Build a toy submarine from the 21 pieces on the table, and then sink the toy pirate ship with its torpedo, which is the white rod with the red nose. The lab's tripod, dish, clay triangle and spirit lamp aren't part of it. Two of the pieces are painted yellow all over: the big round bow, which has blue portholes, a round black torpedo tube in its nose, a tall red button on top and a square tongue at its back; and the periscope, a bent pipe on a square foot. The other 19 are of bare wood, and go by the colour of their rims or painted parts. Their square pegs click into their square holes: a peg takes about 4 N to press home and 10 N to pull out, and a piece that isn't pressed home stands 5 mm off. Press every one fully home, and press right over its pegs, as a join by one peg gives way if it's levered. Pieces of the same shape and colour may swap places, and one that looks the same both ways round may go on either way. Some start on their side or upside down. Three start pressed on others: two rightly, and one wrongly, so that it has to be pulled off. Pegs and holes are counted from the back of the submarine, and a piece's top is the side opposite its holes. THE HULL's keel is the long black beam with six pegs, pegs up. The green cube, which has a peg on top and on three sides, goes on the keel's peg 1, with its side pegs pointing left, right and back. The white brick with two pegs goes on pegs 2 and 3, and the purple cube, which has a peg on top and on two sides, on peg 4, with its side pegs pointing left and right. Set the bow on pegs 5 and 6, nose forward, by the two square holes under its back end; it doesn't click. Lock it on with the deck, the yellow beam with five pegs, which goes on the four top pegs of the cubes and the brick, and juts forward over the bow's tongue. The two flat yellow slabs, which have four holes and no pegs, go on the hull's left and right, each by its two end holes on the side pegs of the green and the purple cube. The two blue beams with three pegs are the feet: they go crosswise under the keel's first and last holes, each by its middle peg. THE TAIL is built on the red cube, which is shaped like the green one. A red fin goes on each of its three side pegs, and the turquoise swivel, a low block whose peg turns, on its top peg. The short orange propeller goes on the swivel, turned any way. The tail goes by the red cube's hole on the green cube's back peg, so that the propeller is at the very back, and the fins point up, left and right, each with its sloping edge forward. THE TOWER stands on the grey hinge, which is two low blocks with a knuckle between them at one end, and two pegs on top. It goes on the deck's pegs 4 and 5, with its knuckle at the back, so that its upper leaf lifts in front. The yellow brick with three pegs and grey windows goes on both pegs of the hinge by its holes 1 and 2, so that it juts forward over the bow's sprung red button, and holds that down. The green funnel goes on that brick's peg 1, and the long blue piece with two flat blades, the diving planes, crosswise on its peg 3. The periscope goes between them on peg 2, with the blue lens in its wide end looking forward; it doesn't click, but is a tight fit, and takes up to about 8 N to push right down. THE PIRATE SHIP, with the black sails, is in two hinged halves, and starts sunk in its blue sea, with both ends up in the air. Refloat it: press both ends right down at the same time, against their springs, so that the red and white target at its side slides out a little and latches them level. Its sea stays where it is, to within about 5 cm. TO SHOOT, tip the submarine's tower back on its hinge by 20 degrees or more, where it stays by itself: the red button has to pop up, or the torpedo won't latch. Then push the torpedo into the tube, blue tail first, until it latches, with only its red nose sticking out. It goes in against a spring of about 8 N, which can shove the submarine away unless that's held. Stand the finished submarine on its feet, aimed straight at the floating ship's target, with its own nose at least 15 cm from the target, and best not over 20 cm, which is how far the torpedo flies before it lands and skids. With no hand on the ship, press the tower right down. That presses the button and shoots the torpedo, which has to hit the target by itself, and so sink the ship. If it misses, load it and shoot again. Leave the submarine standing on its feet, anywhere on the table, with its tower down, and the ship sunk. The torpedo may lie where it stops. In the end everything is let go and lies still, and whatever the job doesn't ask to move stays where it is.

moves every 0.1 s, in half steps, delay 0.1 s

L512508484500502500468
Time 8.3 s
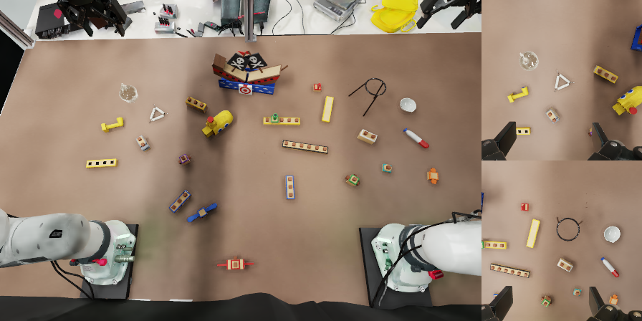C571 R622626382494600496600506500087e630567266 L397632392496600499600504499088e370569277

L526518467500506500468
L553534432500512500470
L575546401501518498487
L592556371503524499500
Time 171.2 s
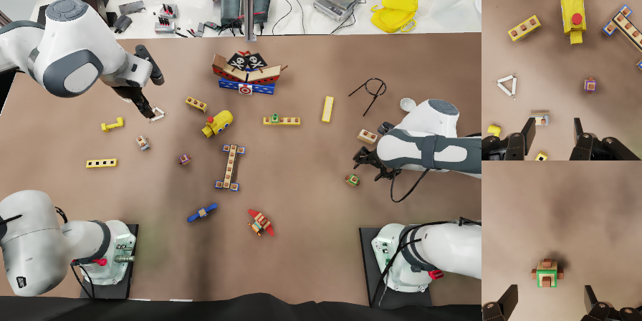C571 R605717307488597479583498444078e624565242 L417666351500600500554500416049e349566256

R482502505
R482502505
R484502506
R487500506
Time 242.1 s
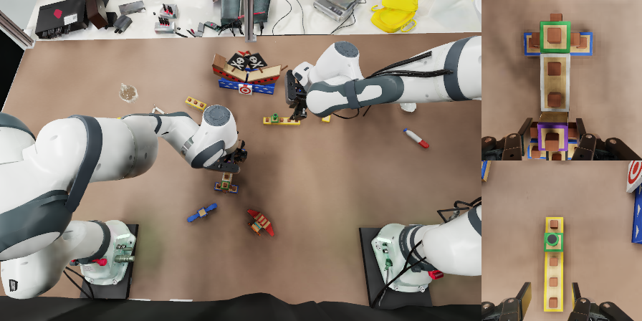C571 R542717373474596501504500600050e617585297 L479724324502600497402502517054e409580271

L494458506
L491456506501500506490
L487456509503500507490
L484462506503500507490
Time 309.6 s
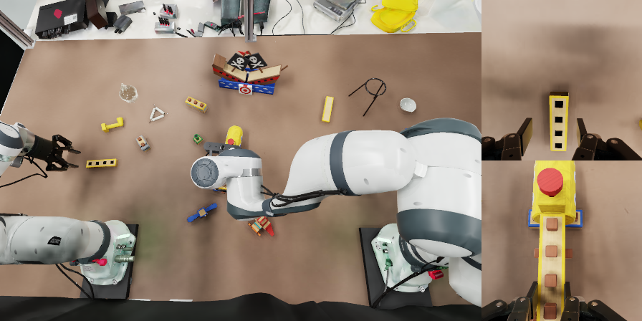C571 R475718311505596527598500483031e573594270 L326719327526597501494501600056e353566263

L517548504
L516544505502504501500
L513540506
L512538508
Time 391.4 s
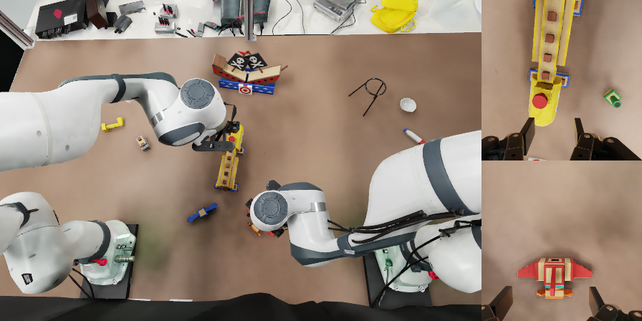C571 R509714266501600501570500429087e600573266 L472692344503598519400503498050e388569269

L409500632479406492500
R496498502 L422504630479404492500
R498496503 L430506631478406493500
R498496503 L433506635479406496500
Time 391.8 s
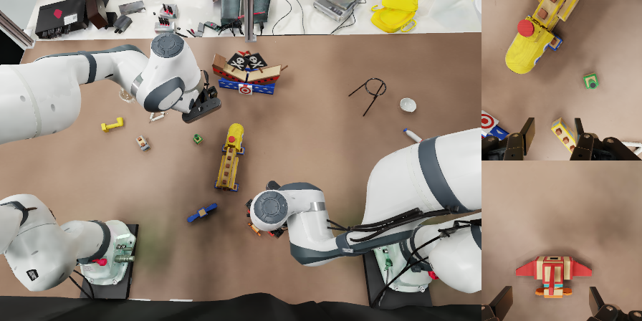C571 R508715265500600500570500429087e600573267 L455688365502599512413507452050e385570275

R498496503 L439508629481418497500
R498496503 L446508622484428499500
R499496502 L458508603486444500500
L466508587488456500500
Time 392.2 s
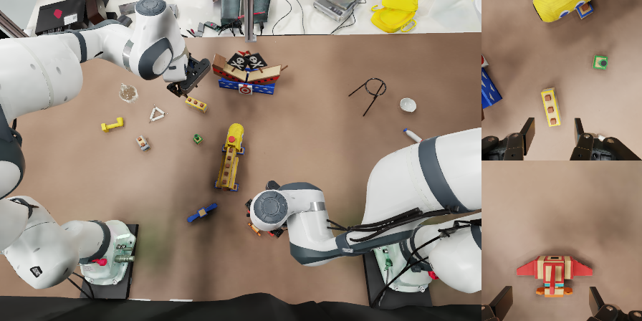C571 R508714265500600500570500429087e600573267 L443687385500600505439504421050e388575284

L479508567490468501500
L487508551491478499500
L496508528493486500500
L504510512494492498500
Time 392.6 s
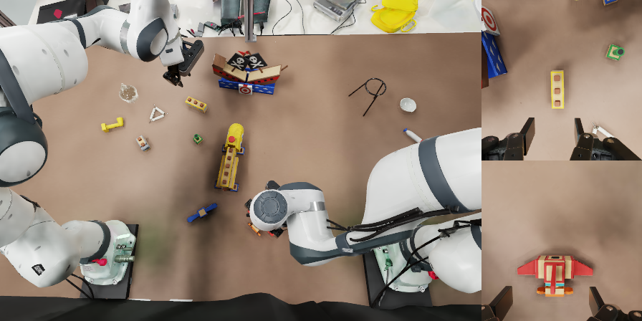C571 R508714265500600500570500429087e600573267 L437687395500600502452502412050e390579290

L508510503496494500500
L509510496496496500500
L508508495496496500500
L508508495496496500500
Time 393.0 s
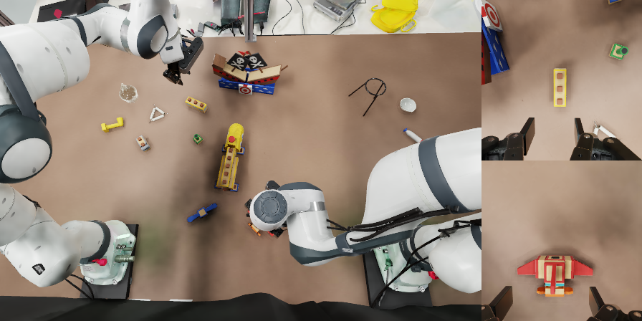C571 R508714265500600500570500429087e600573267 L437687397500600502454502411050e391580292

L507508497
L506506499
L504504500
hold
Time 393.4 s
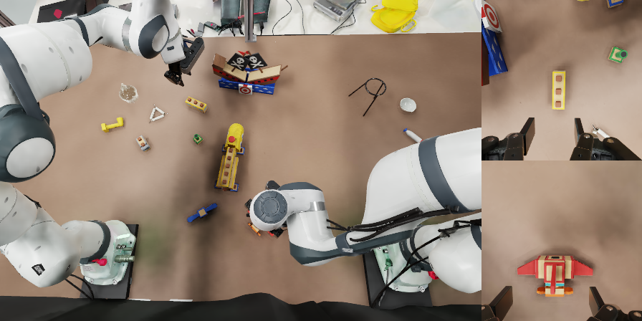C571 R508714265500600500570500429087e600573267 L438688396500600500455500411050e392580292

hold
hold
hold
hold
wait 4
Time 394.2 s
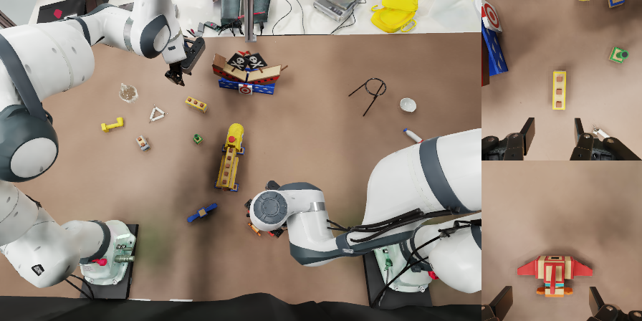C571 R508714266500600500570500429087e600573267 L438688397500600500455500410050e392581293

R502502501e498500499
R506508499499500497500e493500493
R508514498e487500482
R512520496499500494500e481500471
R510520495e478498460
R507514493498502496500e482496450
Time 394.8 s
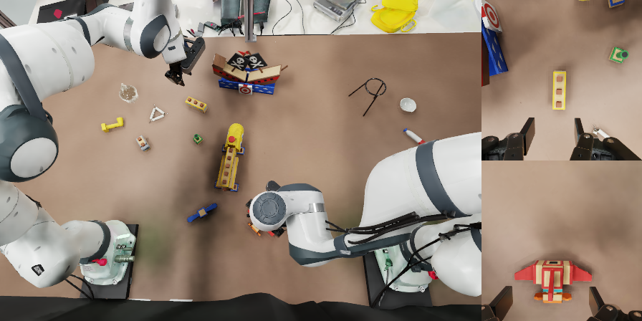C571 R509716266502600501571499429087e599574266 L438688397500600500455500410050e392581293

R502506494e485494445
R493496496e491494444
R489490495498502506500e497492448
R486486496497502508500e501492453
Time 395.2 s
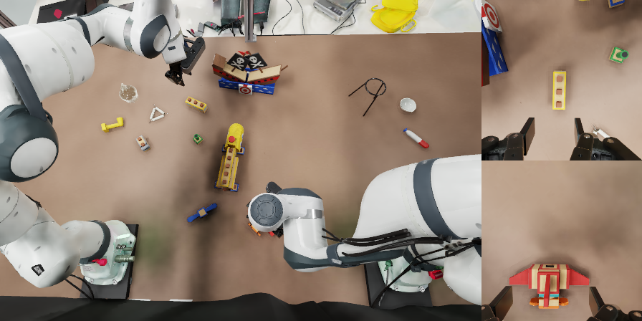C571 R510717266505600501571498430087e596573257 L438688397500600500455500410050e392581293

R486488496496502510500e503494462
R489490498495502508500e504496472
R494498498496502507500e502498482
R499504502497502505500e499500490
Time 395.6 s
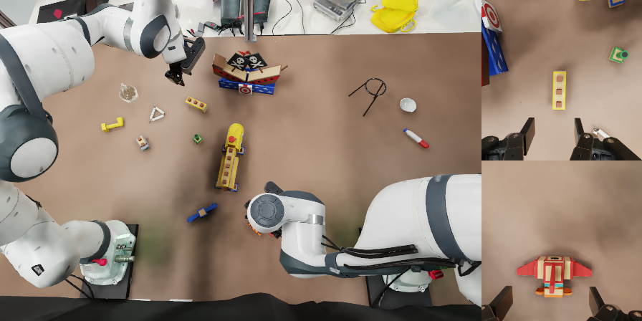C571 R508713265502600501571500430087e597572251 L438688397500600500455500410050e392581293

R502510501
R504514500
R504514500
R504514500
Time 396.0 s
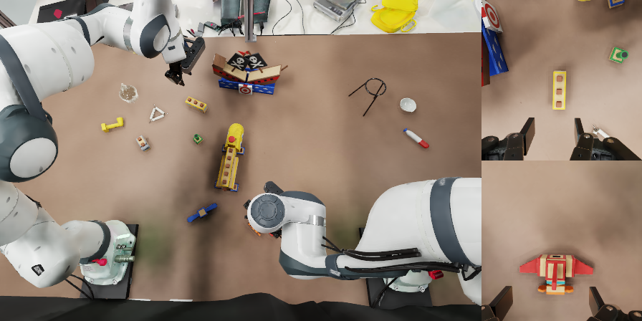C571 R507713265501600502571501430087e597571250 L438688397500600500455500410050e392581292

R506514502
R504512500
R503508499
R499506497
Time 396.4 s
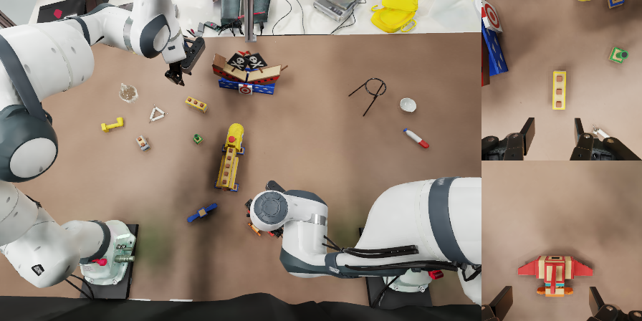C571 R508714266500600500570500429087e597571250 L438688397500600500455500410050e392581292

R497502498
R496502500
hold
hold
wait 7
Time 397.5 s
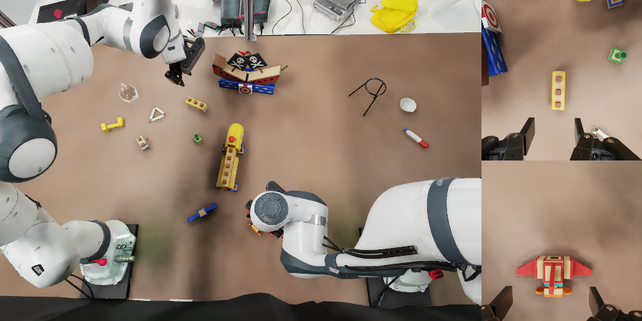C571 R508714265500600500571500429087e597572250 L438688396500600500455500410050e392580292

hold
hold
hold
hold
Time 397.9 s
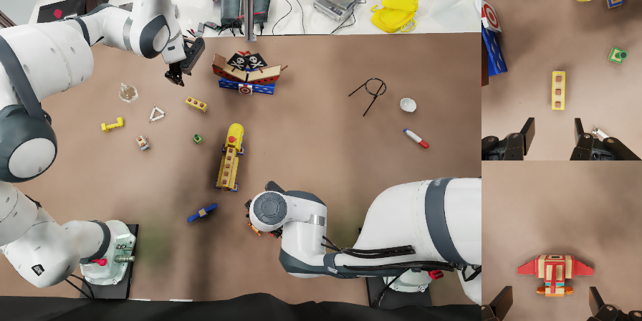C571 R508714265500600500571500429087e596572250 L438688396500600500456500410050e392580292

hold
R504512500
R504524500
R503536502
R503544502
R503546502
R504542500
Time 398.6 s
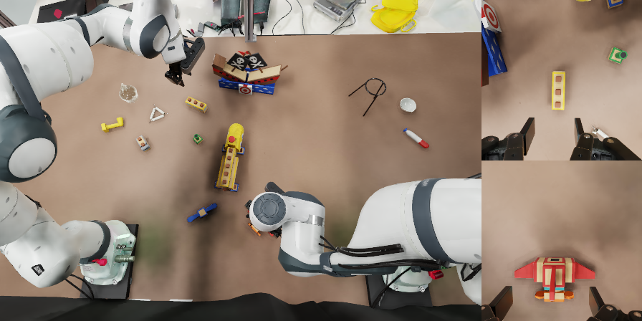C571 R508719265500600500570500429087e594573251 L438688396500600500455500410050e392580292

R503538499
R503534499
R502530501
R502528501500502500500
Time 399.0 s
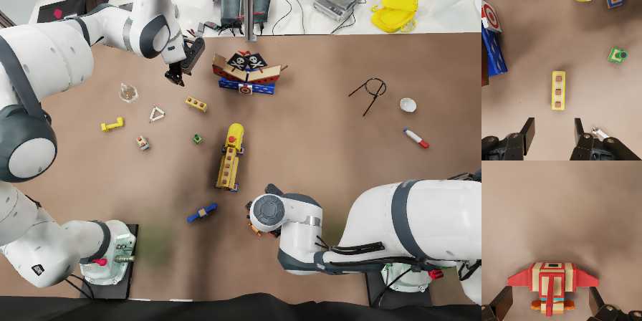C571 R508725265500600500570500429087e590575252 L438688396500600500455500411050e392580292

R502526501
R500524500
R498516499
R498516499
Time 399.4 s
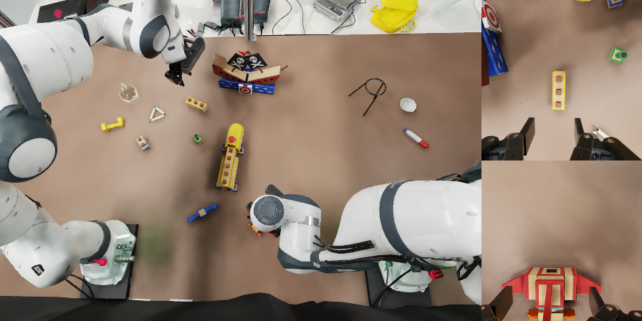C571 R509729266501600500570500429087e587577252 L438688396500600500455500411050e392580292

R498514499
R498514499
R498514499
R498512499
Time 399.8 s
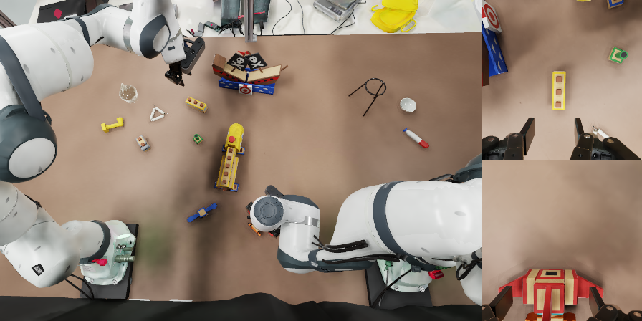C571 R509731266501600500570500429087e585578252 L438688396500600500455500411050e392580292

R498510499
R498506499
hold
hold
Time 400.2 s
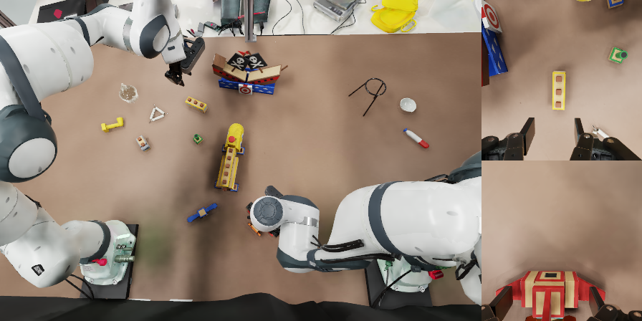C571 R509732266501600500570500429087e584579252 L438688396500600500455500411050e392580292

hold
R500500500500502500460
R500500500500502500460
R501500498500502500460
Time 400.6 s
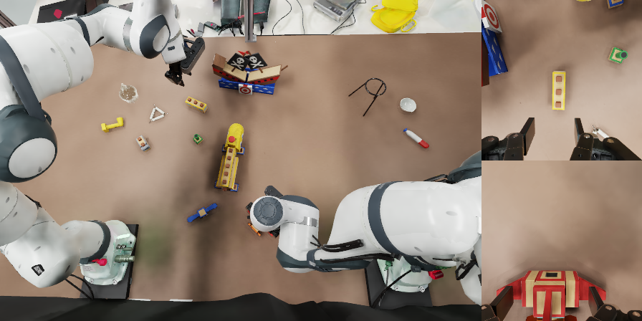C571 R508732266500600500570500429086e584579252 L438688396500600500455500411050e392580292

R501500498500502500460
R501502498500502500460
R501502498500502500460
R501502498500500500460
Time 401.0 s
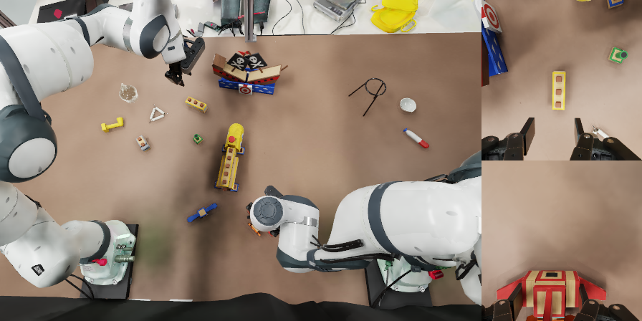C571 R508732266500600500570500428063e584579252 L438688396500600500455500411050e392580292

hold
hold
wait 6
R501478498 L516506486500508500536
R501454498 L530510472500516500536
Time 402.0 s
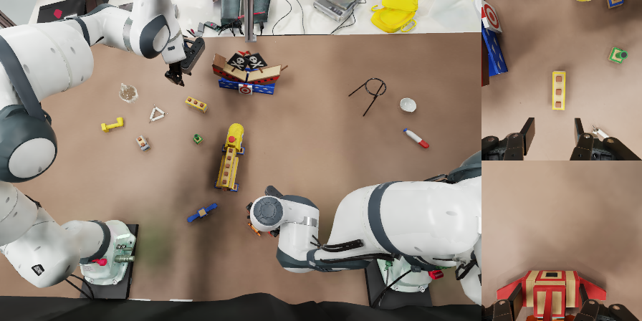C571 R508732266500600500570500428063e584579252 L438688396500600500455500411050e392580292

R467428510500488500490 L560520443500538500534
R434402522500474500490 L582526420499556502521
R389410540501446498490 L594530401501576503508
R355432557501424498490 L596528395501588503500
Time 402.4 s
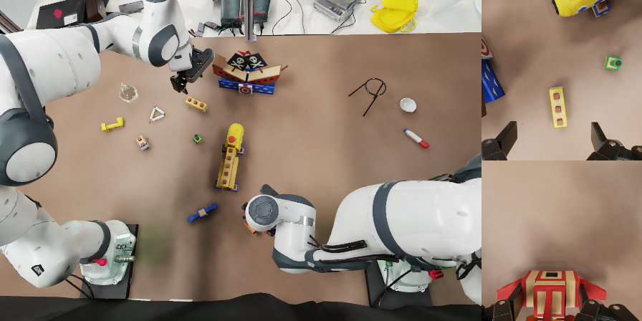C571 R503727266499600500574501433063e585579253 L448692389501600499438500421086e394580291

R348464567501416498490 L592526397502594504500
R349498570502418497490 L584524402503596502500
R370522569503434495490 L581524407503596502500
R389532567504450493490 L581526407503596502500
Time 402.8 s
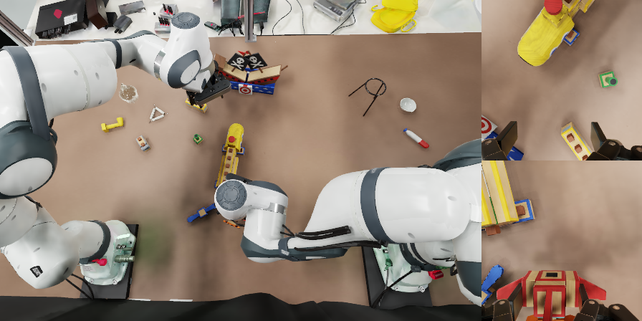C571 R482719273497600499594502466063e579583256 L464697373501600498409501459086e396580288

R428530561504468493490 L579528410503586502500
R459522557503480495490 L578530415505578503500
R483506541503488495490 L566538430504560505500
R497490531503492495490 L557546444504544505500
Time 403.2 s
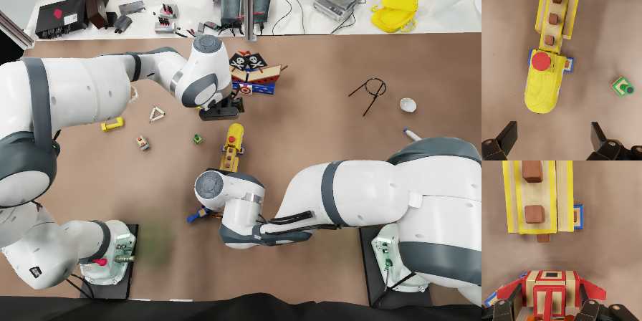C571 R471727280498600499598502480063e570593261 L478701359502600498400502502086e399580286

R500478519503492495490 L534552469502526504500
R501474513503492495490 L517554492502514504500
R501476513503494495490 L501542506502506504500
R503476514505494496490 L498526511
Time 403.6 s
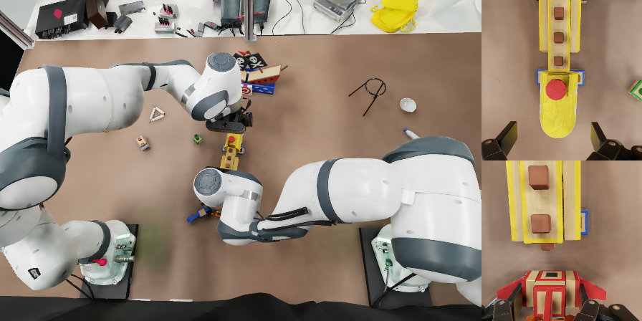C571 R470728281498600499598501480063e569595262 L484706352501600498401502516086e402582286

R503480514504496498490 L498514511
R505484510 L497506512
R507488504 L497504512
R507492500 L498504511
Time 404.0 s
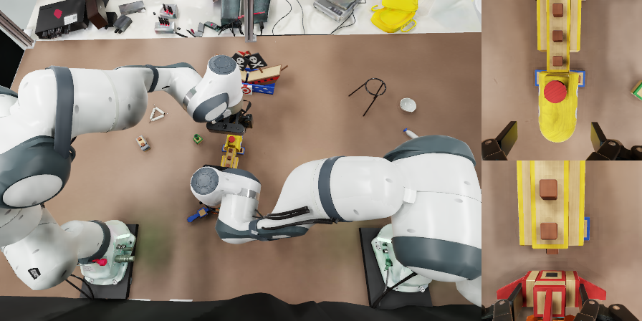C571 R470725283500600500598500483063e569595262 L484709352501600498401501517086e403583287

R506496499 L498504511
R505498496 L499504509
R505502496 L500504507
R507502497 L501502506
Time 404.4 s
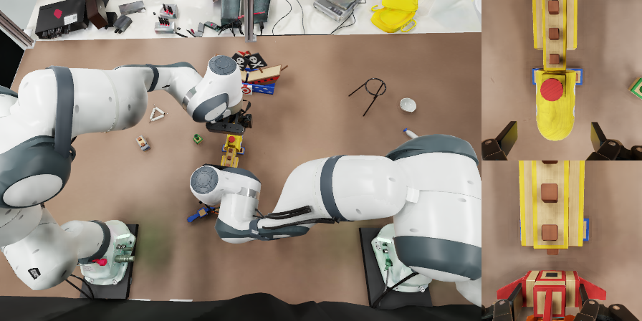C571 R470724283500600500599500483063e569594263 L483709353500600499402500518086e403583287

R506502499 L505502503
L506500502
L504500500
hold
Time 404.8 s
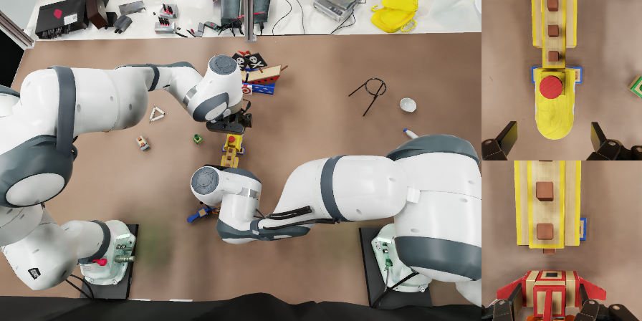C571 R471725283501600500599499483063e570594262 L483710354500600499402500518086e403583288

hold
hold
hold
hold
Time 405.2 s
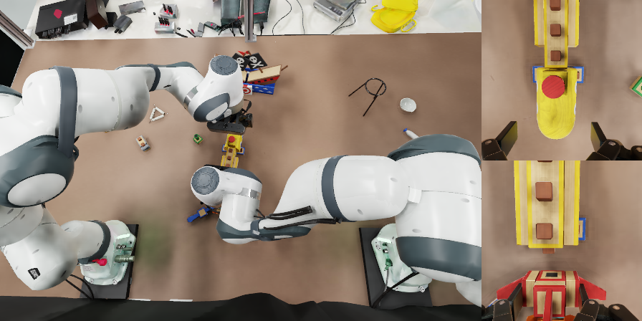C571 R471724283501600500599499483063e570594262 L484710354500600500402500518086e404583288

hold
hold
hold
hold
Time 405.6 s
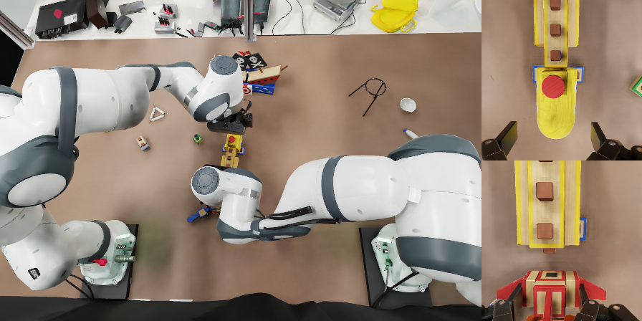C571 R471725283500600500599500483063e570594262 L484710354500600500402500517086e404583288

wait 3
L498510499
L498524499
L501536498
L501546498
L503548502
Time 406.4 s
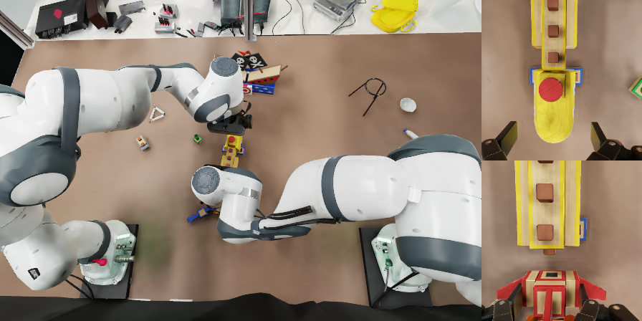C571 R471725283500600500599500483063e570594262 L483711353499600499402499518086e404584288

L507548504
L508544505502502497500
L508540505
L508536505
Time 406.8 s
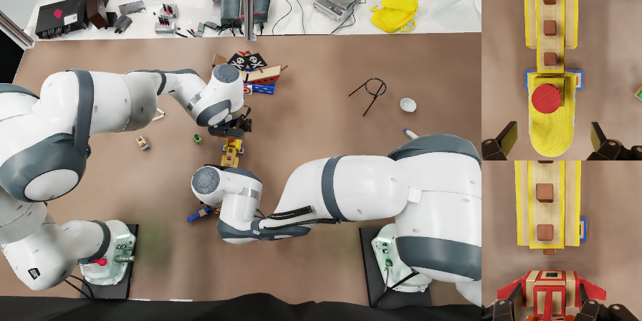C571 R471725283500600500599500483063e570594262 L482718353498600498402498518086e406587290

L509534508
L509530508
L509528508
L509522508
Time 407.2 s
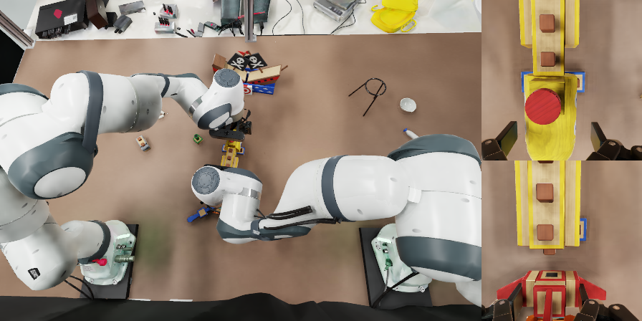C571 R471725283500600500599500483063e570594262 L482723352498600498402498518086e408589291

L509520508
L509520508
L509520508
L509520508
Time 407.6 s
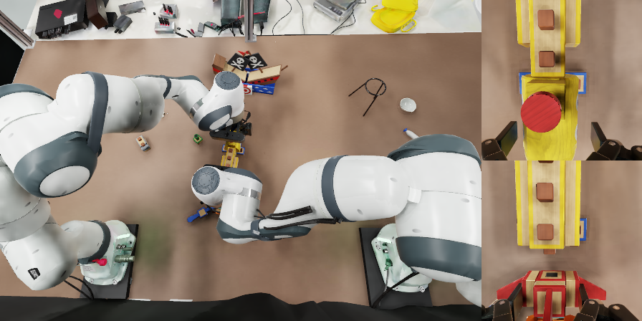C571 R471725283500600500599500483063e570594262 L483725352498600498402498518086e408590292

L509518508
L509516508
L509512508
L509508508
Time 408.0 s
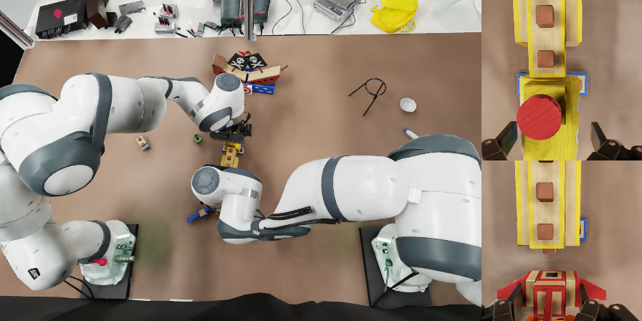C571 R471725283500600501599500483063e570594262 L483727352498600498402498519086e409591293

L508506510
L506504509
L506506506502500497460
L502504504502500497460
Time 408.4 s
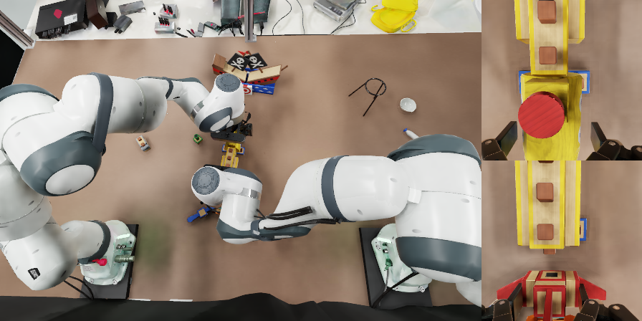C571 R471725283500600501599500483063e570594262 L483727353499600499402499519085e409591293

L502504501501500498460
L498502499500500500460
L498500499500500500460
L498500499500500500460
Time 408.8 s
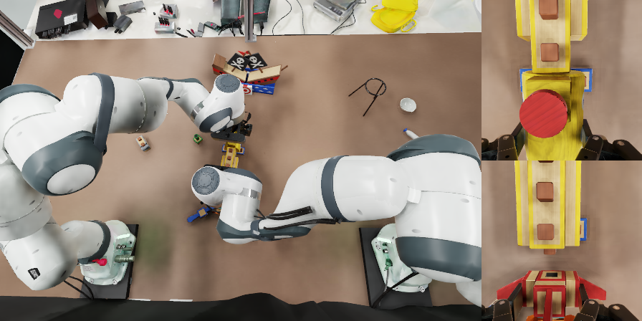C571 R471725283500600501599500483063e570594262 L484728353499600500402500519064e409591293

L498500499500500500460
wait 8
Re500500500
Re500500500
Re500500500
Re500500500
hold
hold
hold
hold
R502498508
R502496515498498499490
R504494519
R503494521
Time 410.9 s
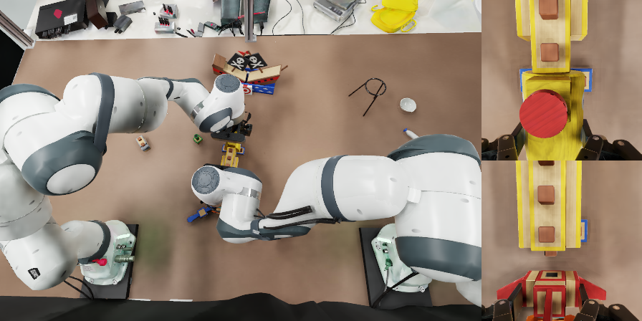C571 R471724284500600501598500482063e570594262 L484728353499600500402500519064e409591293

R505496518
R508498517
R509498515497496498490
R507500514497494498490
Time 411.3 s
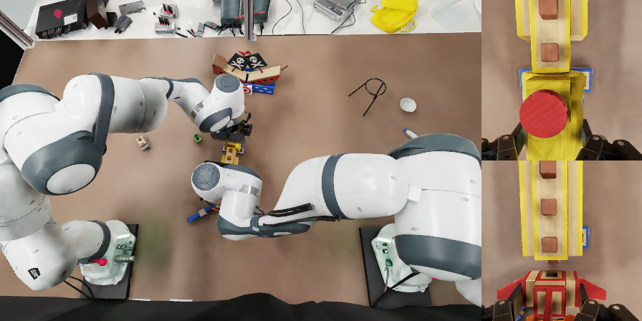C571 R471724287499600502598501482063e570594263 L484728353499600500402500519064e409591293

R509500513497494498490
R508500510497494498490
R506500509497496498490
R506498509497496498490
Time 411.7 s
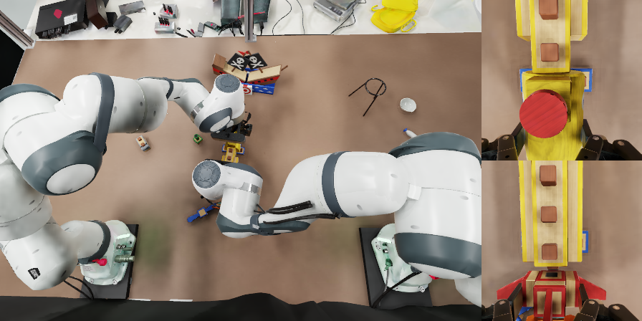C571 R471724288499600502598501482063e570594263 L484728353499600500402500519064e409591293

R507498507497496498490
R507498507497496498490
R507500507497496498490
R507500507497496498490
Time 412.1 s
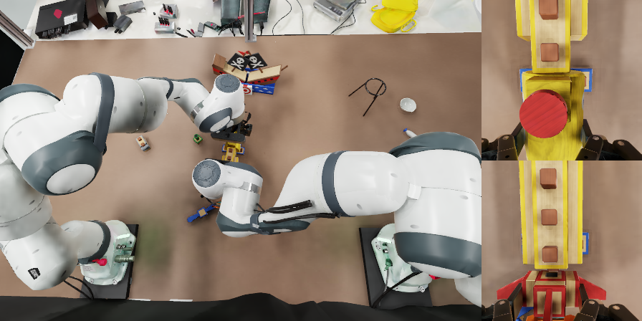C571 R471724288499600502598501482063e570594264 L484728353499600500402500519064e409591293

R507500507497494498490
R507500504497496498490
R504498500
R504498498
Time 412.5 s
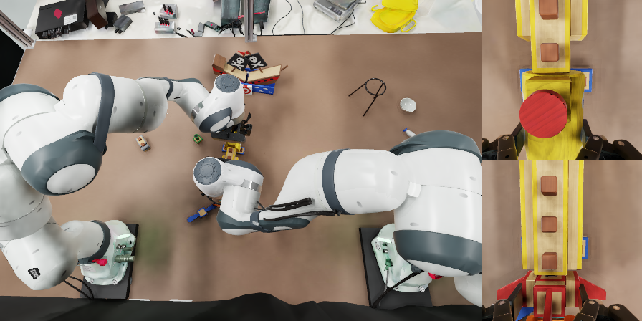C571 R472724290499600502599501483063e570594264 L484728354500600500402500519064e409591293

R504498498
R503498499
hold
R500500500
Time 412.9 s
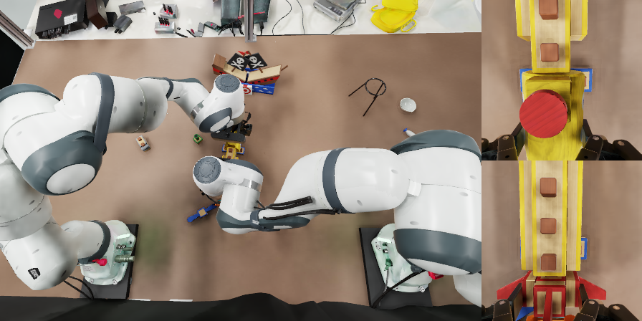C571 R472724290500600501599500484063e570594265 L484728354500600500402500519064e409591293

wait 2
R499500497
hold
R500500500
R501500506
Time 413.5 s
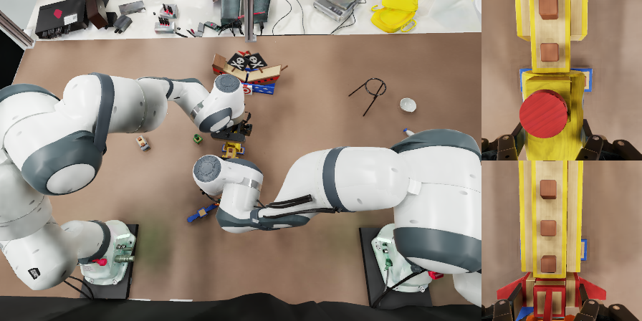C571 R472724290500600501599500484063e570594265 L484728354500600500402500519064e409591293

R502500508
R502500511
R502500508 L498502496
R501500510 L498502492
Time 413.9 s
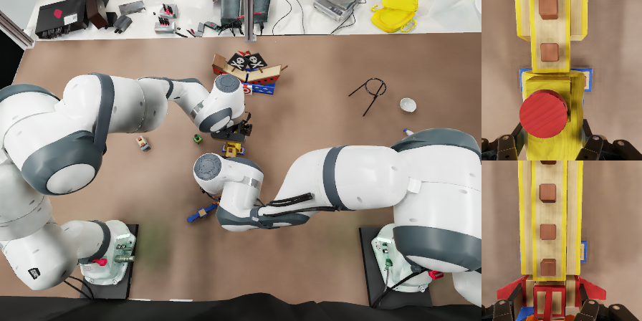C571 R472724291500600500599500484063e570594265 L484728354500600500402500519064e409591293

R503500514 L498502489
R504500519 L497504486
R505500525 L496504483497500501490
R505500529 L497504479
